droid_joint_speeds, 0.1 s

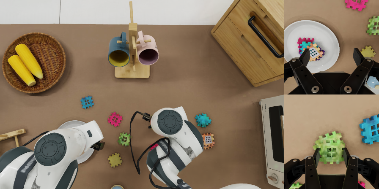R joints 15 19 17 -120 -7 138 64, 492 -68 23, 0 2 -100, -43 -90 -2, 52. L joints -13 -8 -12 -139 -2 131 -3, 433 213 116, -1 2 -100, -32 -95 -2, 87. Camera 487 4 911, 15 -1 -99, -2 -100 1

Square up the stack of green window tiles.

[-0.01, -0.02, 0.01, 0.01, 0.01, -0.04, -0.02, 0.52, 0.00, 0.00, 0.00, 0.00, 0.00, 0.00, 0.00, 0.01]
